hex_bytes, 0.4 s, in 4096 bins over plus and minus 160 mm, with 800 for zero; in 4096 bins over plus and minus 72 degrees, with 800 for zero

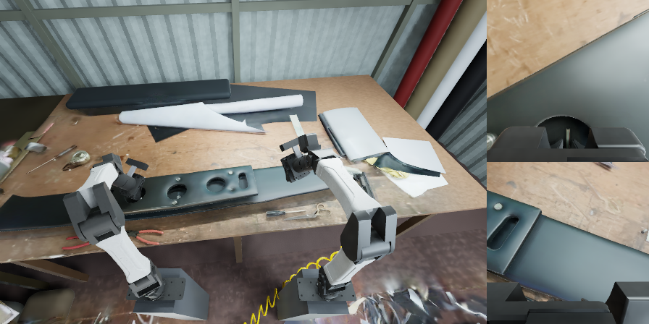R 201 704 489, -27 83 48, 87 0 50, 38. L -482 811 451, 11 95 28, 94 -1 -35, 13. Camera 872, 0 77 63, 100 0 0

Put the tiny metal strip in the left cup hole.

80080080080080080073E87486E4B089388E83F9E4
